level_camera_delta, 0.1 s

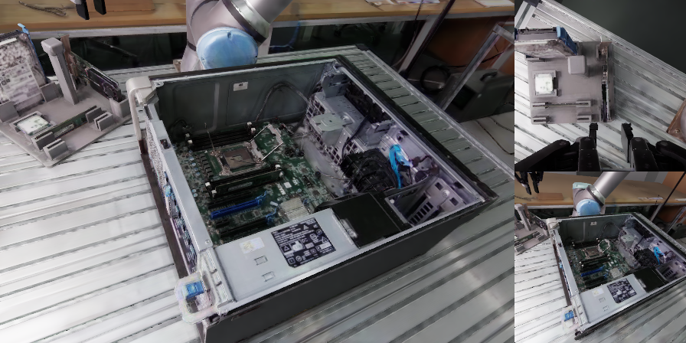R -255 265 576, -4 100 3, 57 0 82, 29. Camera 494, 11 75 66, 99 -15 0

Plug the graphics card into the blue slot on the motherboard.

R474533520499497500501
